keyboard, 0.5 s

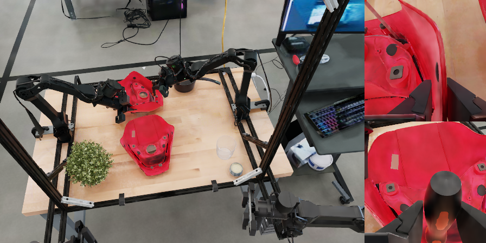R -141 1003 1020, -85 51 11, 14 2 99, 23. L -255 1068 924, 65 70 28, 8 30 -95, 7. Camera 1172, 0 79 62, 100 0 0

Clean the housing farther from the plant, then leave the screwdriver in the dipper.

R> d10 f1 s6 k3 j6 x23 L> x7
